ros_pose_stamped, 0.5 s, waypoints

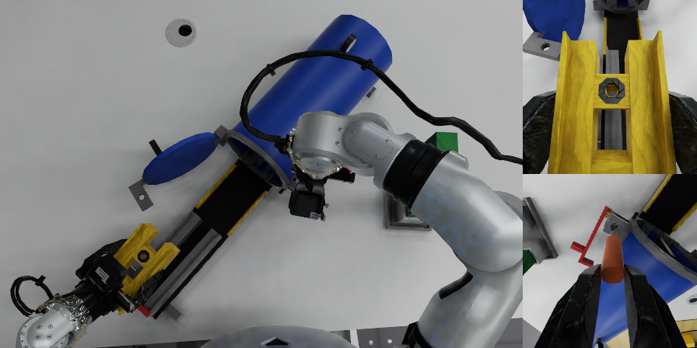R 277 -60 187, 5 -1 -100, 23 97 1, 17. L 167 188 121, 57 -55 -60, -69 -72 1, 64. Camera 123 12 839, 23 -1 -97, -4 -100 0
right_pose: {position: {x: 0.2773, y: -0.0605, z: 0.1873}, orientation: {x: 0.114, y: 0.993, z: 0.001, w: 0.027}}
right_gripper: {position: 0.0165}
left_pose: {position: {x: 0.1668, y: 0.1876, z: 0.1210}, orientation: {x: 0.832, y: -0.330, z: 0.411, w: 0.170}}
left_gripper: {position: 0.0639}

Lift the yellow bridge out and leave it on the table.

right_pose: {position: {x: 0.2773, y: -0.0605, z: 0.1874}, orientation: {x: 0.115, y: 0.993, z: 0.001, w: 0.027}}
right_gripper: {position: 0.0015}
left_pose: {position: {x: 0.1848, y: 0.2692, z: 0.0973}, orientation: {x: 0.853, y: -0.335, z: 0.373, w: 0.144}}
left_gripper: {position: 0.0497}
